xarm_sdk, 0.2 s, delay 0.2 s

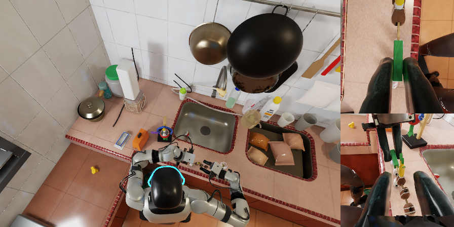R 189 -207 127, 54 76 -36, 84 -53 14, 27. L 234 -117 81, 0 -50 -87, -94 30 -17, 10. Camera -105 -2 1131, 54 -2 -84, -1 -100 2
right.set_servo_cartesian([189.5, -207.5, 126.8, 159.1, -67.4, 77.4])
right.set_gripper_position(313)
left.set_servo_cartesian([233.7, -117.4, 81.4, -168.8, -27.8, -113.2])
left.set_gripper_position(121)

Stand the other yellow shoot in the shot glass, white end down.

right.set_servo_cartesian([199.3, -194.0, 119.0, 159.3, -67.6, 77.4])
right.set_gripper_position(301)
left.set_servo_cartesian([233.5, -117.4, 81.4, -168.8, -27.8, -113.3])
left.set_gripper_position(0)
